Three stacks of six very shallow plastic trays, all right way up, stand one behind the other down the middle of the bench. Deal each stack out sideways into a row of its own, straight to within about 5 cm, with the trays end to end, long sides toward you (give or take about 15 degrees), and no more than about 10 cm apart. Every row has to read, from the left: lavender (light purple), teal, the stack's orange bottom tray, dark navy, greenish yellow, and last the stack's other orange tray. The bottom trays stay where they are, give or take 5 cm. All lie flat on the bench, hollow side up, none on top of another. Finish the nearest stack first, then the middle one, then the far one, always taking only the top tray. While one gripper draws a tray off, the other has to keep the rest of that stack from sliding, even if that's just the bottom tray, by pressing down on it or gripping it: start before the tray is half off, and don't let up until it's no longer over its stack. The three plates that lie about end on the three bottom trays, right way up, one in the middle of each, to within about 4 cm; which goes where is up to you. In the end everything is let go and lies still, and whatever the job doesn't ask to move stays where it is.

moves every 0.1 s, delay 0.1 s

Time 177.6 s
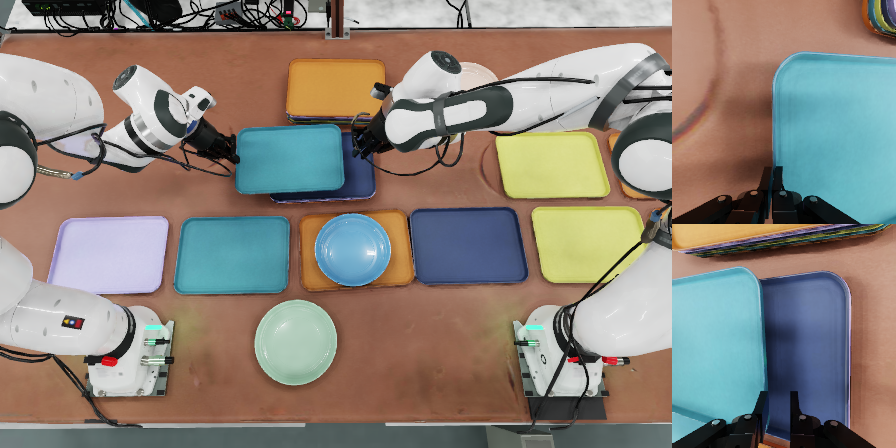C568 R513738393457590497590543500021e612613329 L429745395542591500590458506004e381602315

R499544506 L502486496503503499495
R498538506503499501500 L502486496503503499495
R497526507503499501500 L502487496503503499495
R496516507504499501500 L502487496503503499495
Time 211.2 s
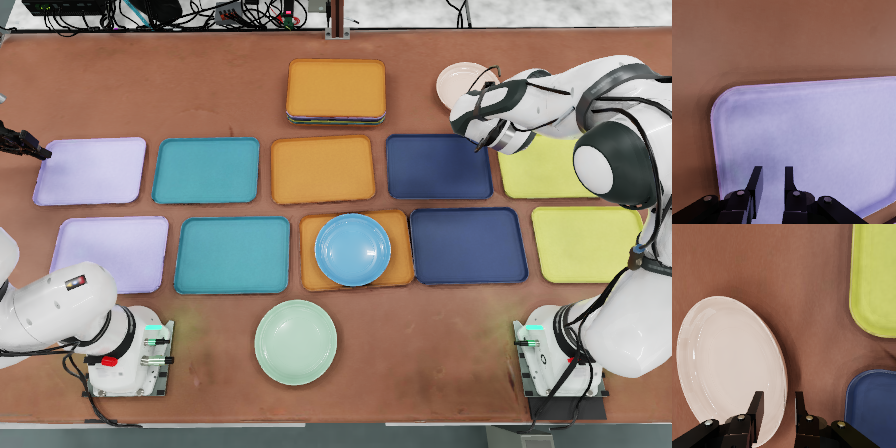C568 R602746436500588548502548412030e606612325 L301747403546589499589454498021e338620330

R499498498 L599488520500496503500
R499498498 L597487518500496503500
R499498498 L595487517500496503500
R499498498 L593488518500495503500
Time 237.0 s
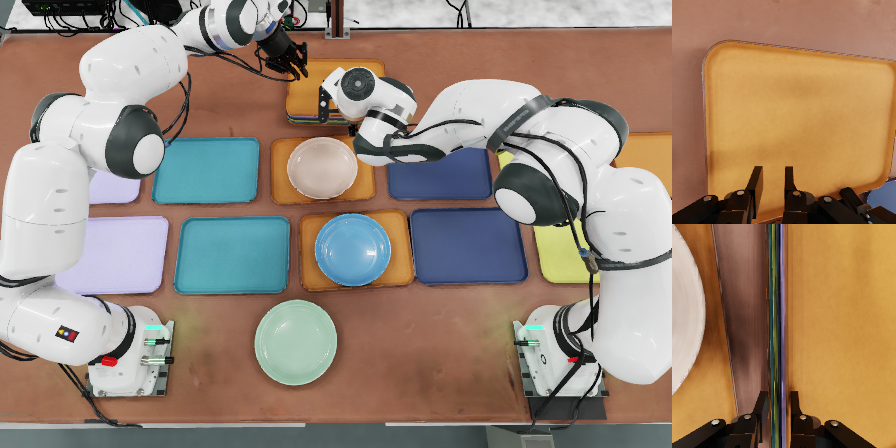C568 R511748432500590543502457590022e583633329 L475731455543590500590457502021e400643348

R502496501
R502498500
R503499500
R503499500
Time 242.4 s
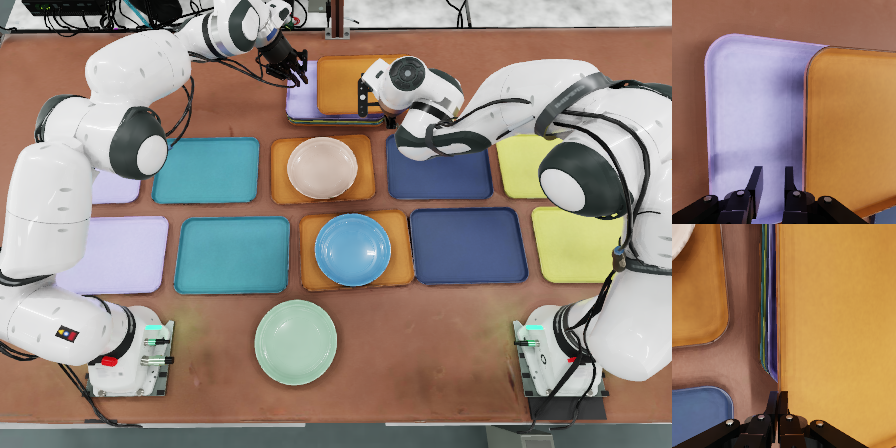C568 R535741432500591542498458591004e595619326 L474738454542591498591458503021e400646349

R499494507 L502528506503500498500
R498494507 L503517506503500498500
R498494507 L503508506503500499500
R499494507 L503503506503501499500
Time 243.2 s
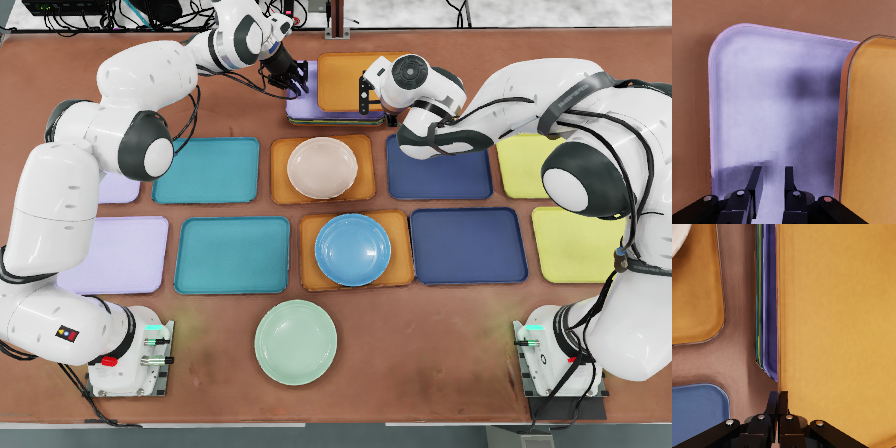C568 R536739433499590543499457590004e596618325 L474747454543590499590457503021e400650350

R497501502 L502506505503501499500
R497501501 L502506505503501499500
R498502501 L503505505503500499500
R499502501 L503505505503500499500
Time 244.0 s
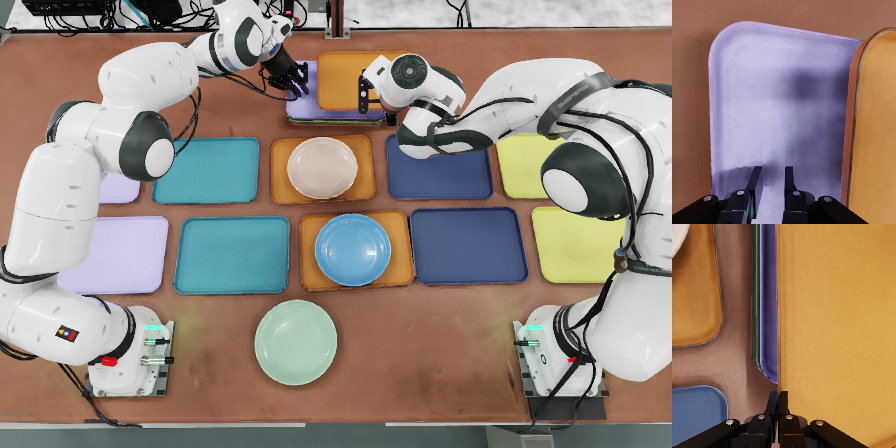C568 R535739433499590544499456590004e595618325 L474748454543590499590457503021e400651350

R499503501 L502507505
R499502501 L502507505
L502507505
L502507505
L502507505
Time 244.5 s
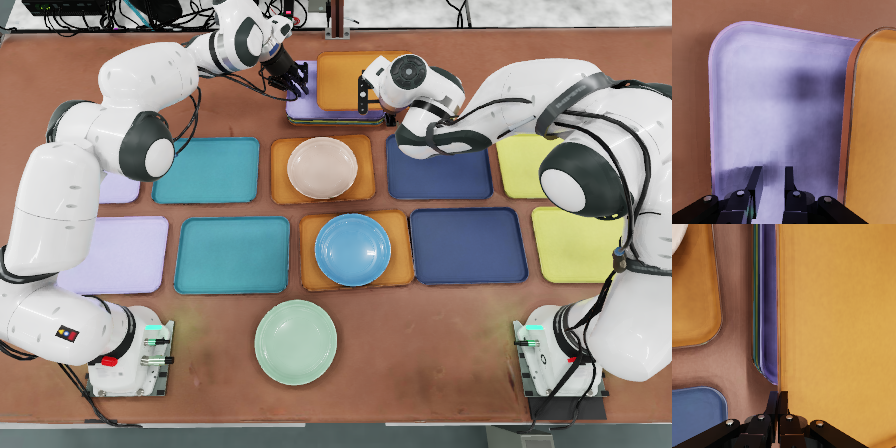C568 R535739433499590544499456590004e595619326 L474748455543590499590457503021e400651350

L502507503
L501507502
L500507500
L500507500
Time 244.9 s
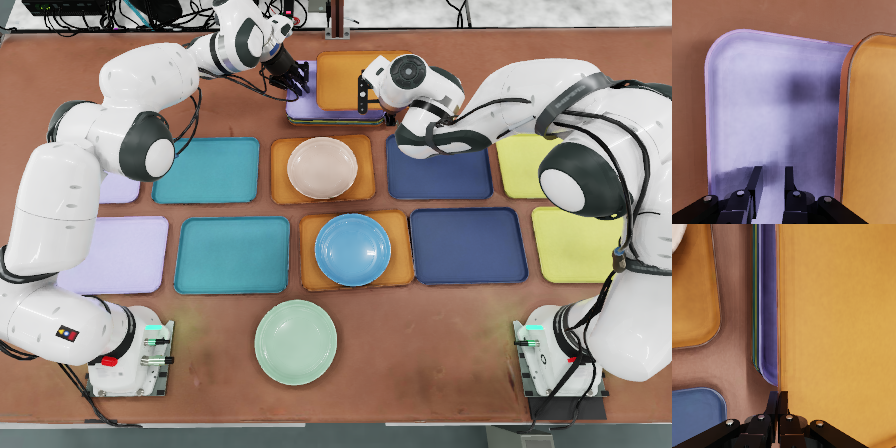C568 R535739433499590544499456590004e595619326 L475748456544590501590456502021e401651351

L500507500
R504498499 L499507499
R508497499 L499507500
R526490499 L499507499
R544484499 L499507499
R569475496 L499507499
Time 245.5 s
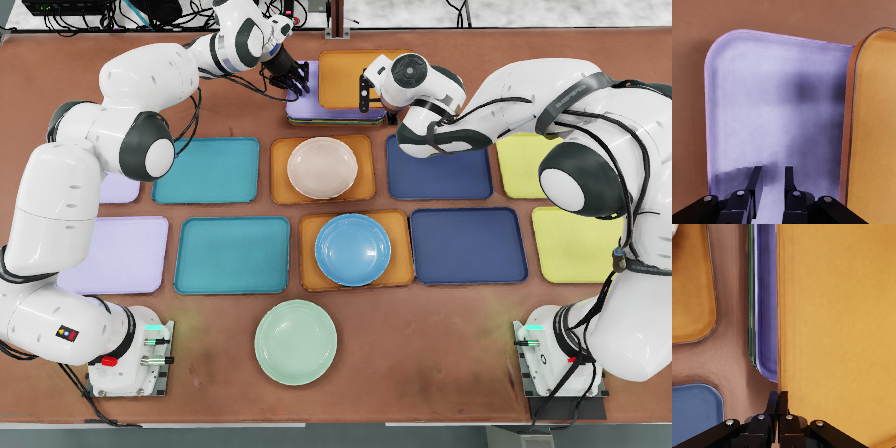C568 R539739435501590544500456590004e597617326 L475748456544590501590456502021e400651351

R587468492 L499507499
R598464488499497502496 L499507499
R602463484499496502496 L499507499
R600467480499496502496 L499507499
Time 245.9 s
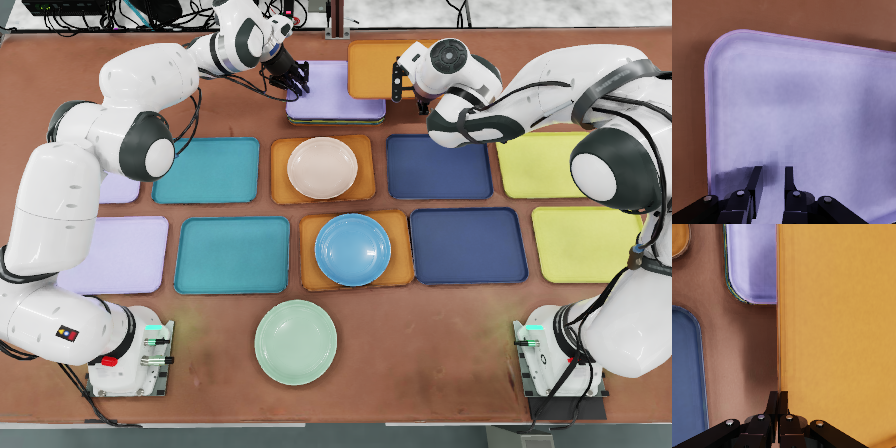C568 R561733439503590544501456590004e606612324 L475748456544590501590456502021e400651351

R596471478500496503496 L499507499
R592476477500497503496 L499507499
R589479478500497503496 L499507499
R588482480500497503496 L499507499
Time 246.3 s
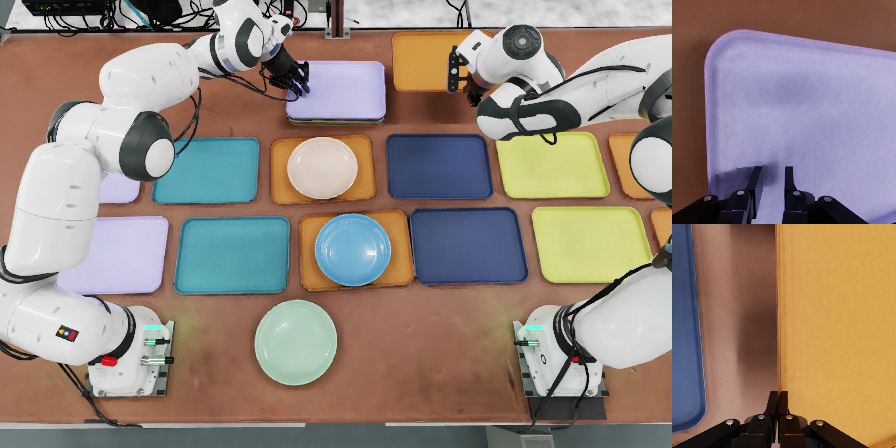C568 R597725438503590543501457590004e621603318 L475748456544590501590456502021e400651351

R588483483501496503496 L499507499
R588486485502496502496 L499505499
R589488486502497501496 L499504499
R589491487502497501496 L499492499
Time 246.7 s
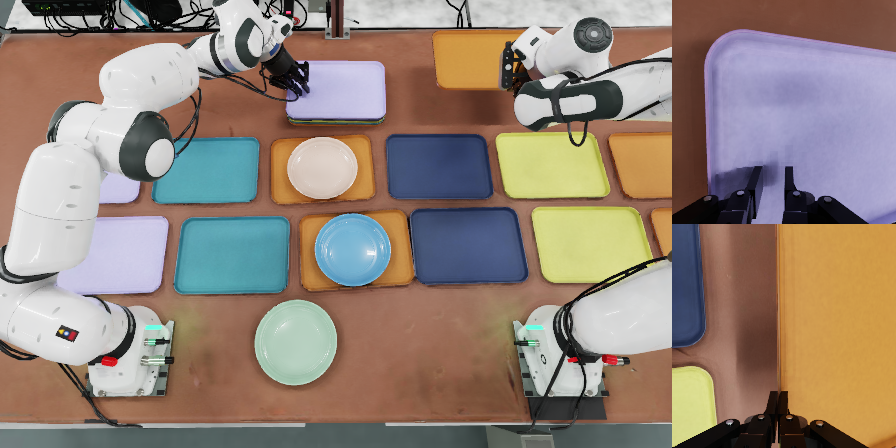C568 R622723437500591542501458591004e630600315 L475748456544590501590456502021e400651351

R588493488502497500496 L499481499
R588496489503497500496 L499470499
R588499490503498499496 L499459499
R588503492503498499496 L498462496499501501500
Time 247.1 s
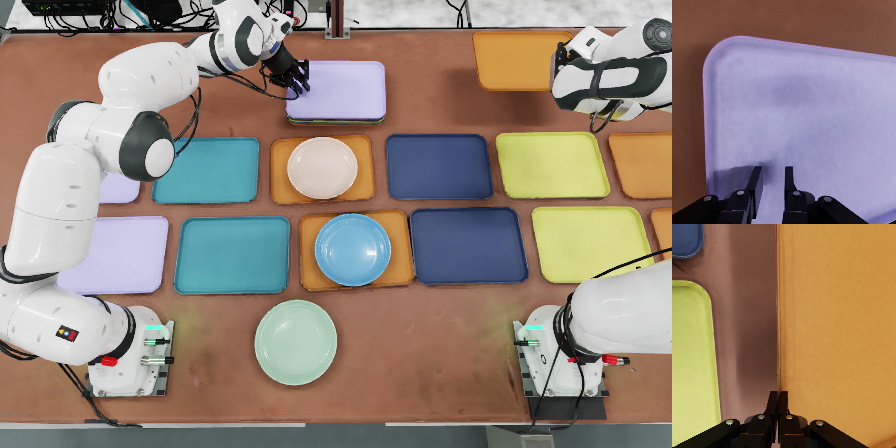C568 R651723436499591542501458591004e638600314 L475746457544590502590456502021e400651350

R589508495502498499496 L497469492499502502500
R589513500 L498480486501508505500
R590518504 L498488482504513509500
R590522507 L500494474509524515500
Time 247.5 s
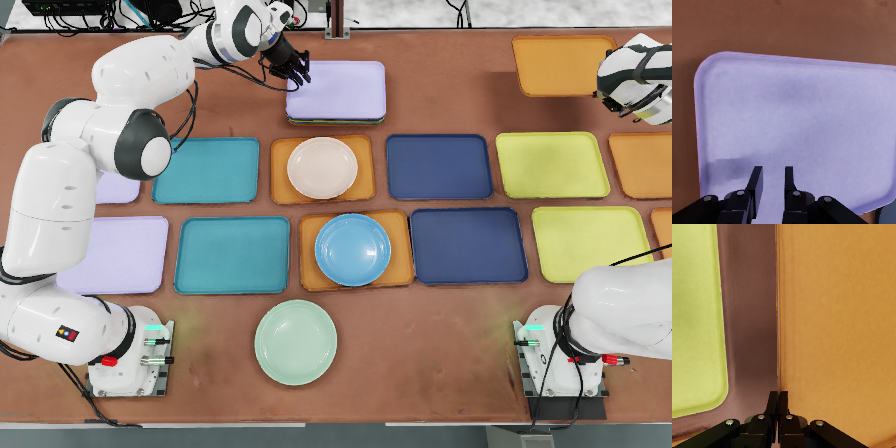C568 R679725432500590543500457590004e647601314 L477739458545589503589455498021e401648349

R591525509 L501496469513532520500
R591529509e558533519 L501495464517537523500
R591530510502498501496e560538517 L499494463519539525500
R592533510502498501496 L496493465520540526500
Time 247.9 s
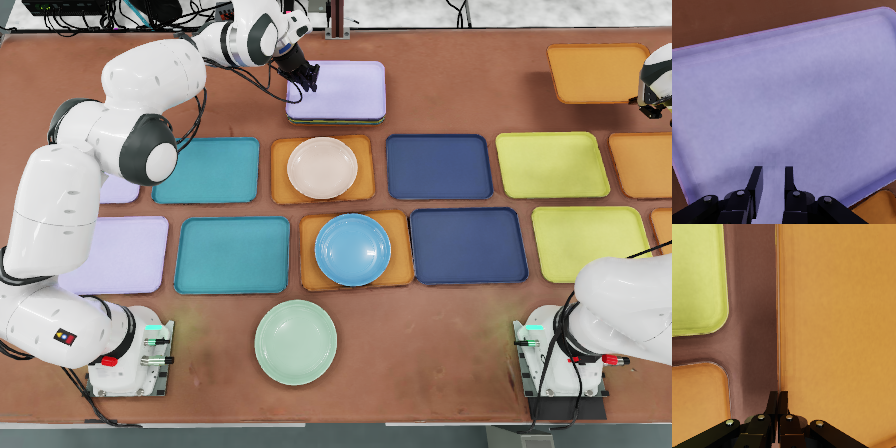C568 R711733432500591542501458591004e662610320 L482741450531595504587473459021e406645346

R594535510502497501496 L493492466521540526500
R593537511502497500496 L491492467521541525500
R593539511502497500496 L489492468521541525500
R584537511502497500496 L488491467521541524500
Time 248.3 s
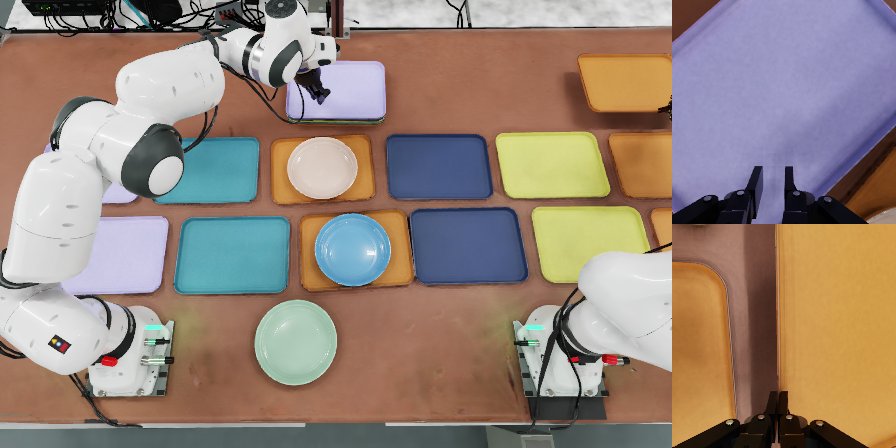C568 R739744432500591542501458591004e678623324 L486743442514598516564503423021e412639339

R575534511e548562505 L488490467522540524500
R553524510e536548500 L489489468521539523500
R534515510 L489489468520538523500
R517507509 L487487473516531519500
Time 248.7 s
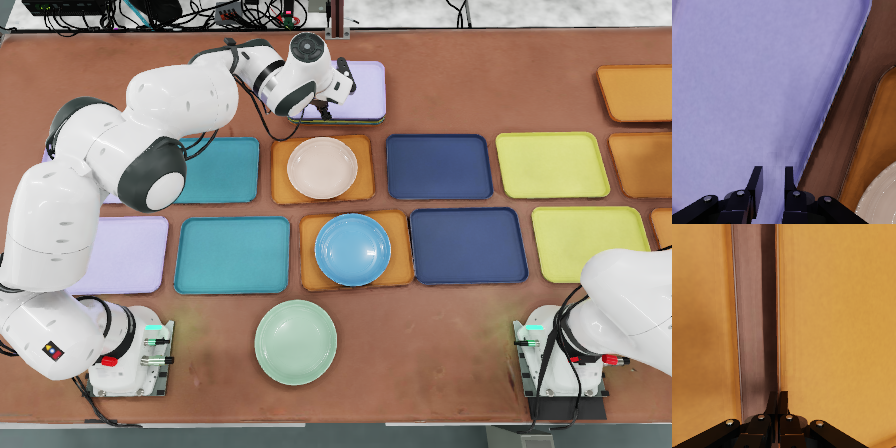C568 R757755432499591542499458591004e688636326 L490745434504594534524532408021e416633332

R507502508 L485486478513524515500
R502501507 L482487488509515510500
R501501504 L481489495506508507500
R501501503e511506491 L481494502504504505500
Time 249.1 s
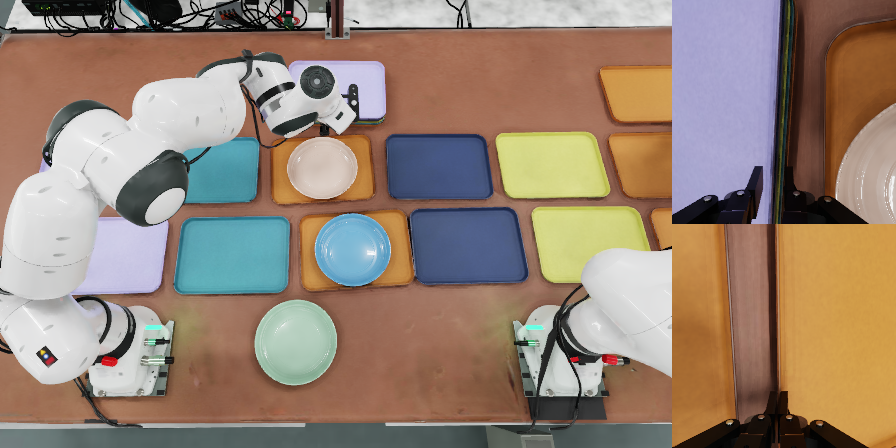C568 R758756434499590543499457590004e690640327 L490746430503591541504541409021e419629327

R502501502e511506490 L482499506503502504500
R503499502 L485502508503502503500
R504498501 L488506509503501503500
R504498501 L489505509503501502500
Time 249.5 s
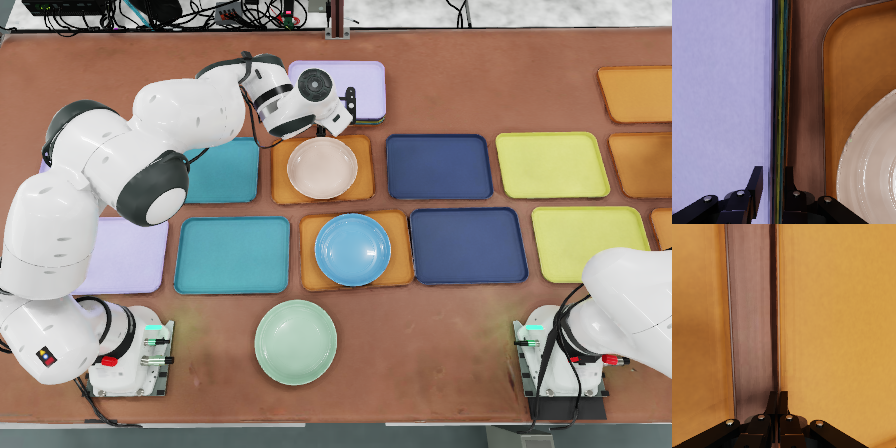C568 R758757434499591542499458591004e692641326 L488748430502591542501542409021e419630327

R503497502 L491502509503501502500
R503497502 L492497509503501502500
R503498502 L492494509503501502500
R502499501 L493492508503501502500
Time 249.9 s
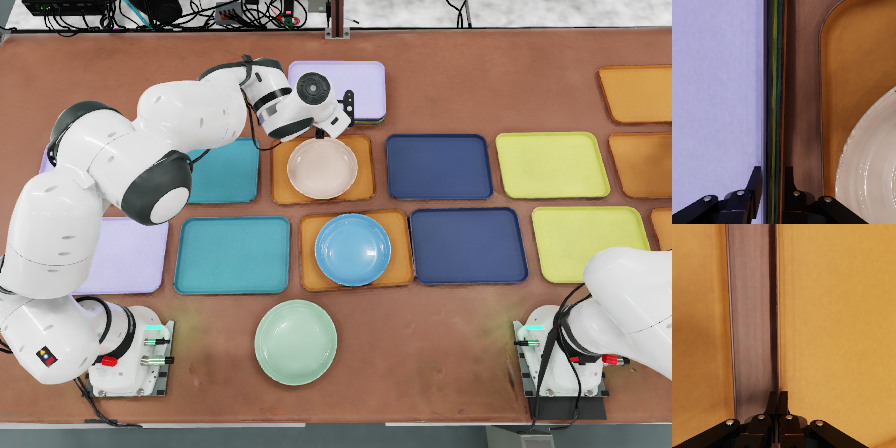C568 R759757434498590543499457590004e693642325 L487750431502591541501541409021e419631328

L493492508503501502500
L494492508503501502500
L494492508503501502500
L494493507503500502500
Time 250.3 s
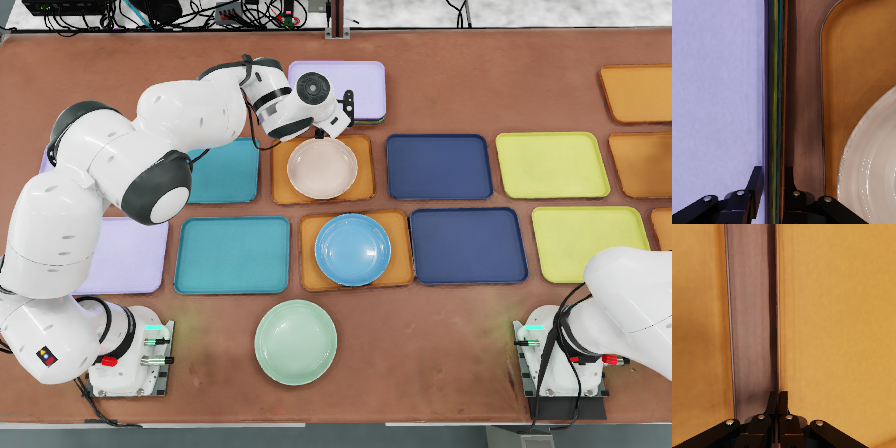C568 R759757434498590544499456590004e693642324 L487750431502591542500542409021e419631328

L495494504
L497496501
L499497499
L499497497
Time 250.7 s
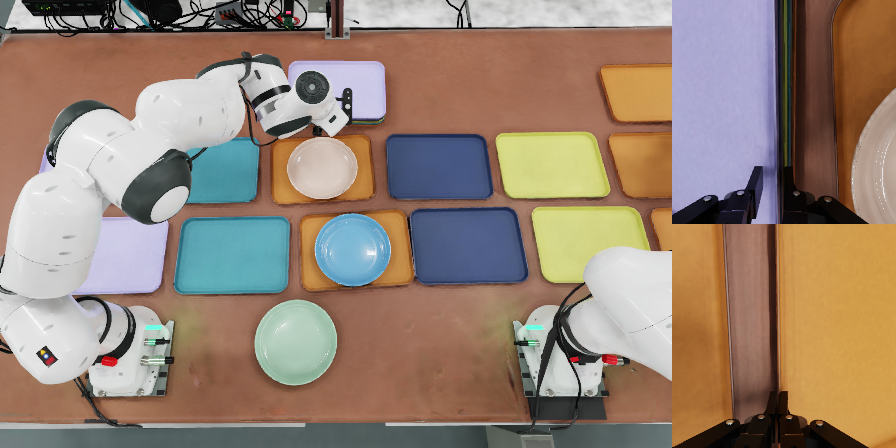C568 R759757434498590544499456590004e693642324 L486749433501590544499544410021e419631328

L500498497
L500498497
L499498497
L498498498
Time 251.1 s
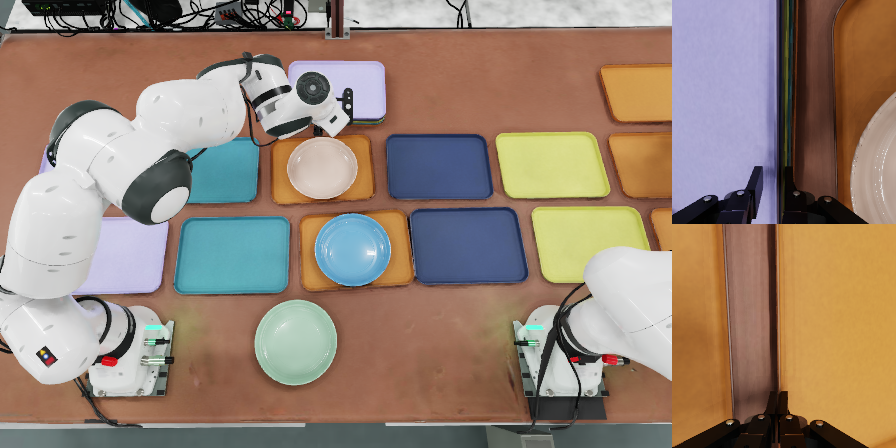C568 R759757434498590544499456590004e693642324 L486749433501590544500544410021e419631328

L498498498
L497499498
L497500498
L497500498
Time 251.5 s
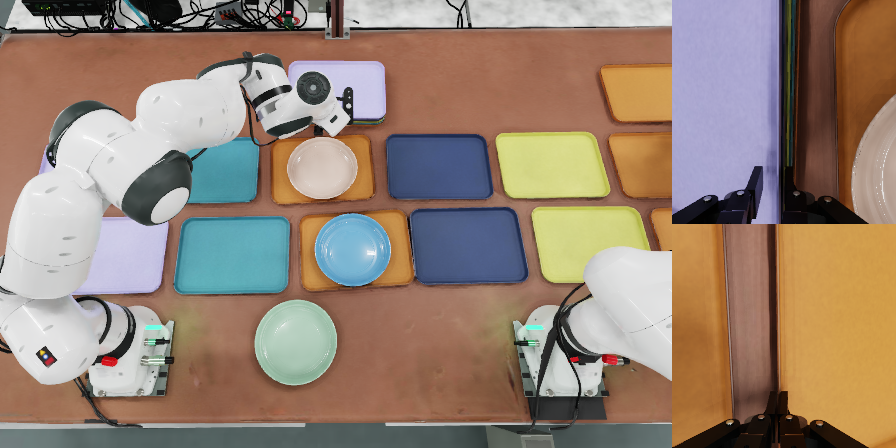C568 R759757434498590544499456590004e693642324 L486748433501590545500545410021e419631328

L497501497
L498501497
L498500498
hold
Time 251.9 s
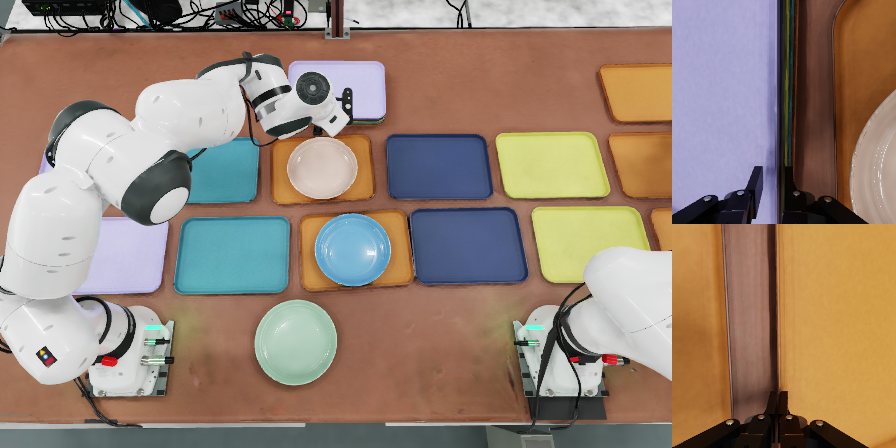C568 R759757434498590544499456590004e693642324 L486749433500590544500544410021e419630328

hold
hold
hold
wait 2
R500499500500501500514
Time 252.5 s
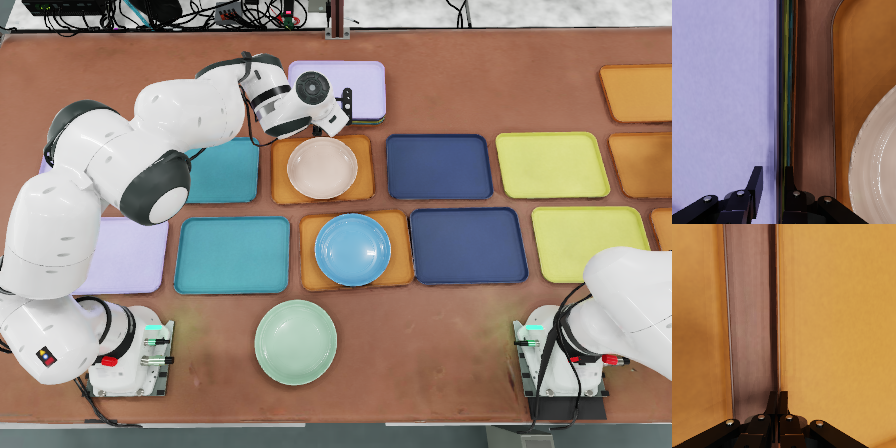C568 R759757434499590544499456590004e693642325 L486748433500590544500544410021e419630328

R500500500500501500513
R499500500500500500513
hold
R499497497
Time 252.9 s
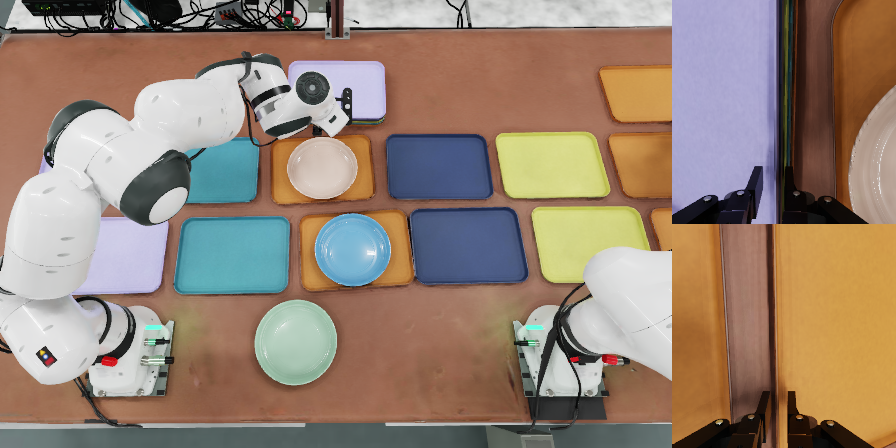C568 R759757435499590544499456590017e693642325 L486748433500590544500544410021e419630328

R499494495
R499483489
R499472484
R495470483499501501505e498472481
R489472482498501502505e497471481
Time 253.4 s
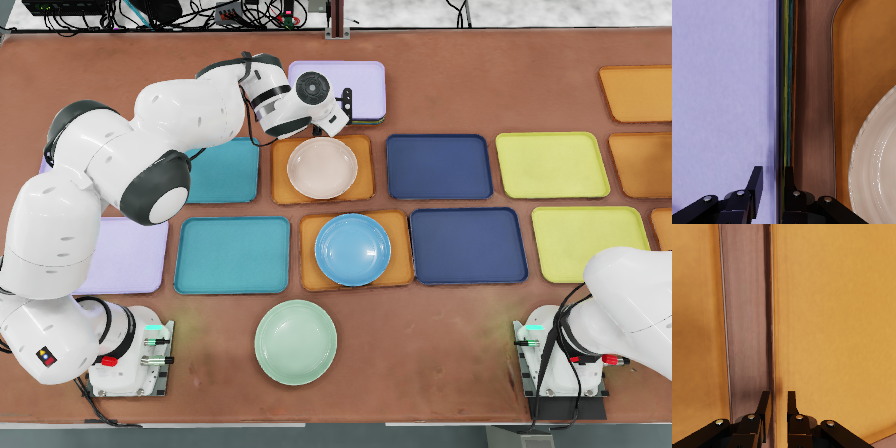C568 R760754434500590545499455590017e693640324 L486748433500590544500544410021e419630327

R468480487497505505500
R449487492496508507500
R425491497494513508500
R409491500493516509500
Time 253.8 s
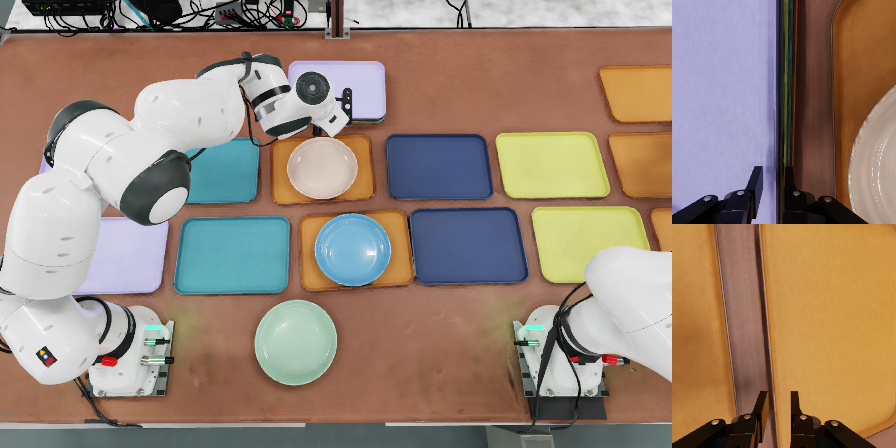C568 R753749433499590543507457590022e689633322 L486748432500590544500544410021e419630327

R399489501491518509500
R398487498491520509500
R400486496491521509500
R403486495491521509500
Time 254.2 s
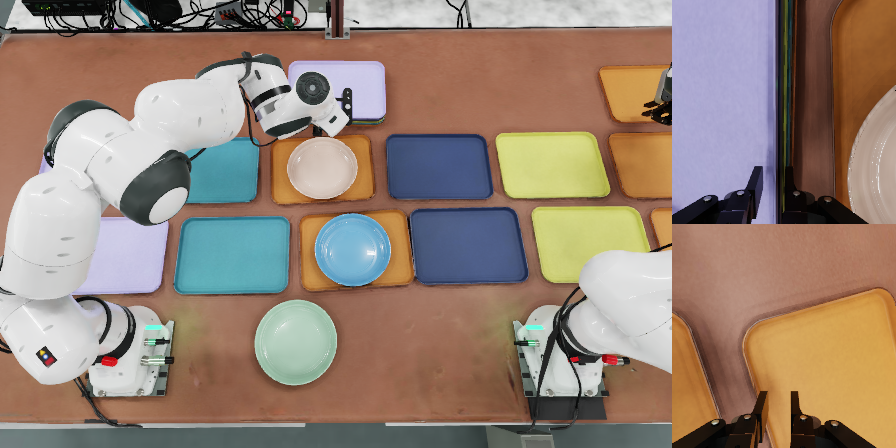C568 R719747438497594535531467589022e675623327 L486748432500590544500544410021e419630327

R404487495492522510500
R405488496492522510500
R405489497492522511500
R405489497491521511500
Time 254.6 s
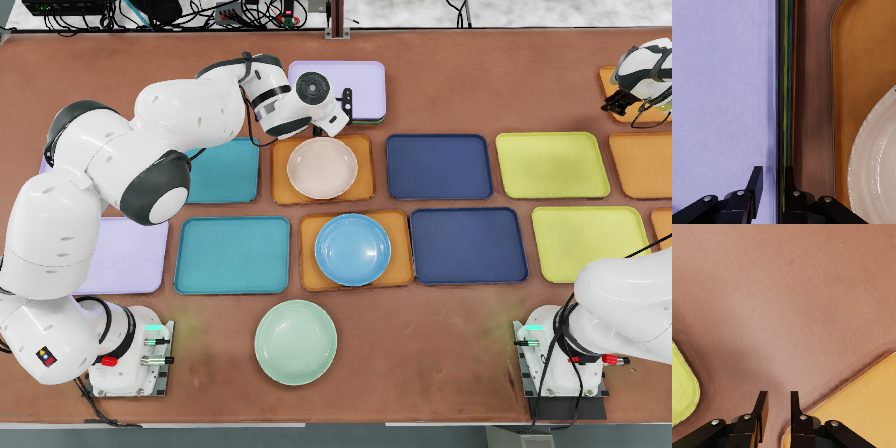C568 R693745440496595530550476583022e662617330 L486748432500590544500544410021e419630327

R404489498491521512500
R405489498491521512500
R405489499491521512500
R405489499490521512500
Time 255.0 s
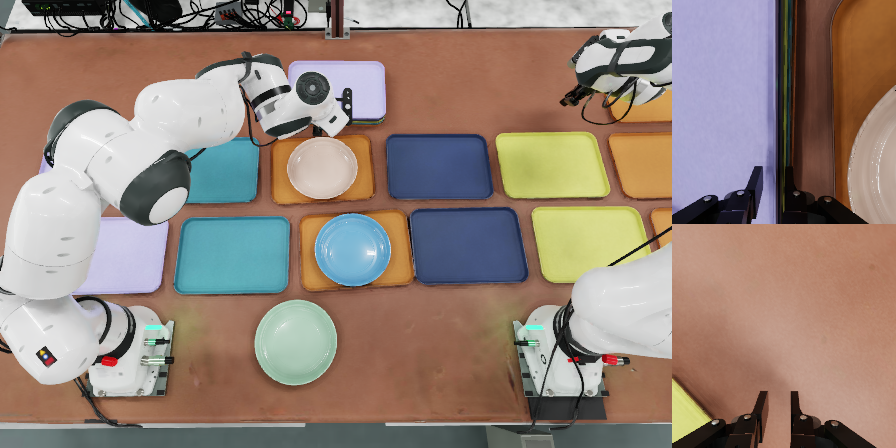C568 R659743444491597524572490569022e648614332 L486748432500590544500544410021e419630327

R406489500490521512500
R406489502490521512500
R406488506491521512500
R406488508491521512500
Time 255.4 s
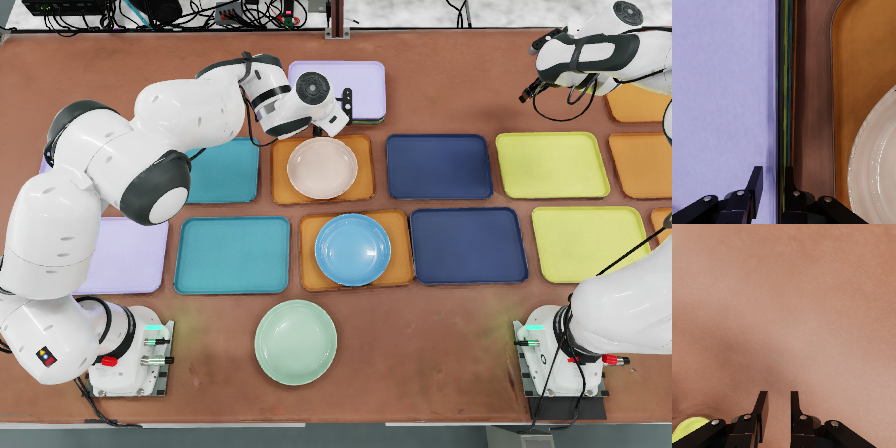C568 R633741444486597520584502554022e639613333 L486748432500590544500544410021e419630327

R406489510491521512500
R405492512491521512500
R404495514490521512500
R403498516490520512500
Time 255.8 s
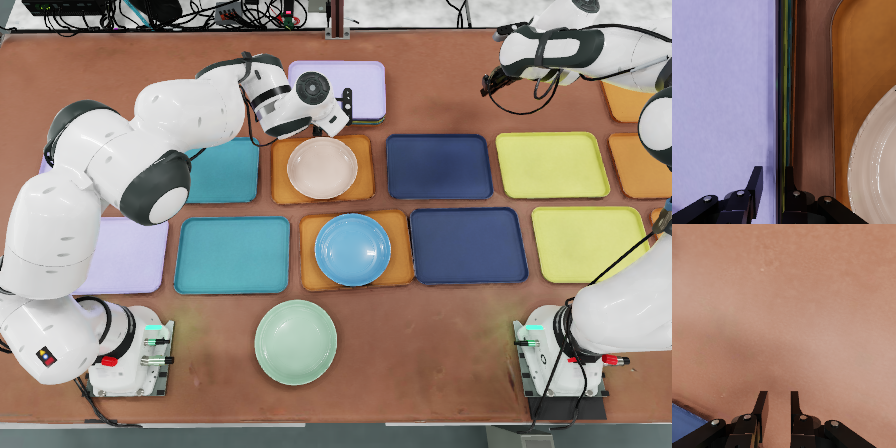C568 R600737446479596517594516530022e629614334 L486748432500590544500544410021e419630327

R402500518490520512500
R402500519490520513500
R401500519490520513500
R401499519490520513500
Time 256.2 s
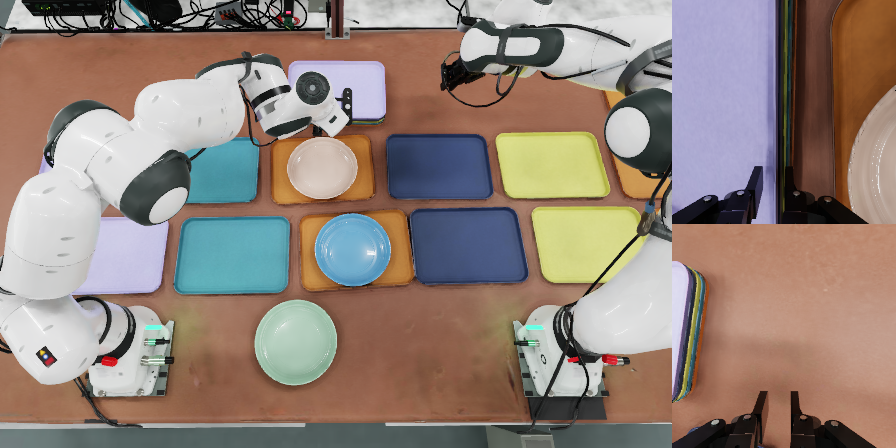C568 R574735449473595515596526510022e621618337 L486748432500590544500544410021e419630328

R400499519491520513500
R400498519491520513500
R406499519491519512500
R413499518491517511500
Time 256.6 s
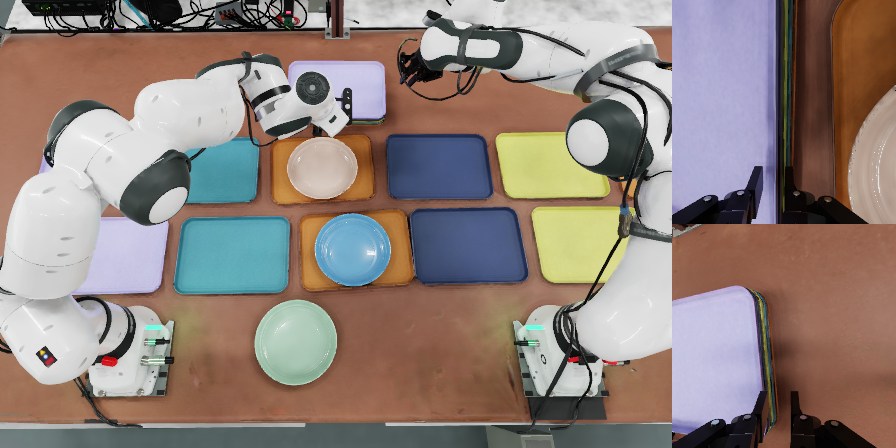C568 R541733452464592516591538484022e610628341 L486748432500590544500544410021e419630328

R435501517493513509500
R454501515494509507500
R475502512496504505500
R488501509496502503500
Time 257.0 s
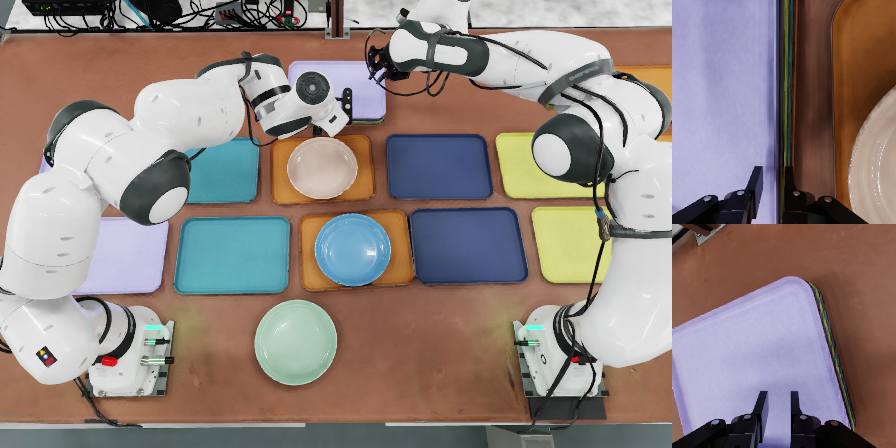C568 R524733455461590516586543471022e603635344 L486748432500590544500544410021e419630328

R495500506497500502500
R496500504497500502500
R495500502498499502500
R494501501497499502500
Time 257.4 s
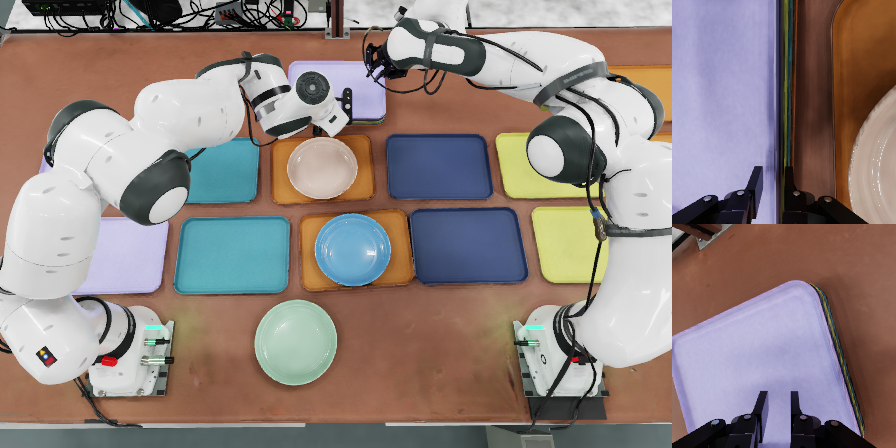C568 R524733456460590516585543470022e602638345 L486748432500590544500544410021e419630328

R495501502
R497501503
R498501503
hold
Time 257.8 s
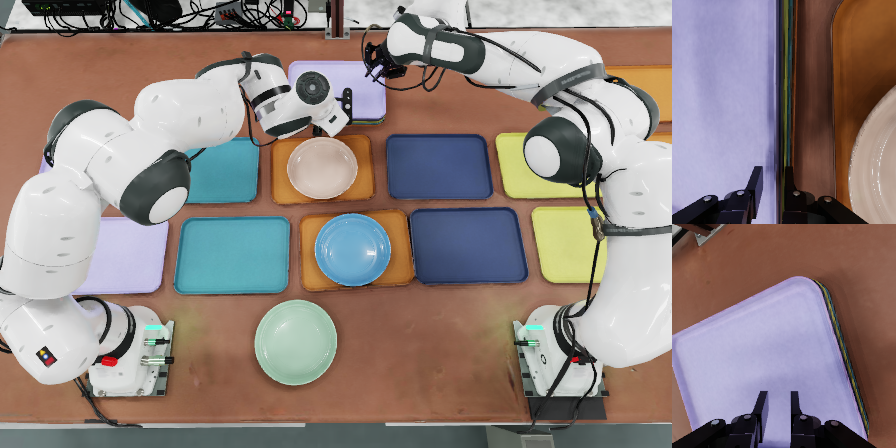C568 R523733457459590514585543469022e602639345 L486748432500590544500544410021e419630328

hold
hold
R501499498
R501499498
